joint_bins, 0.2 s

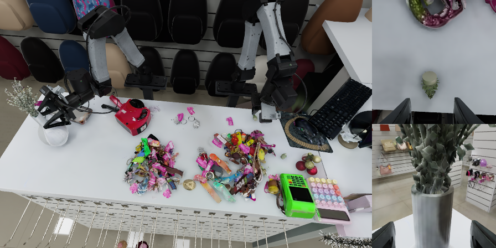R joints -37 111 34 78 0 0, 377 -508 141, 80 -59 2, -59 -80 1, 67. L joints 19 78 47 -60 0 15, 191 299 56, -1 0 -100, 8 -100 0, 38. Camera 766 3 748, -57 -1 -82, -8 100 4

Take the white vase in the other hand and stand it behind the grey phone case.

128 128 128 128 128 127 220 130 130 117 140 128 131 98
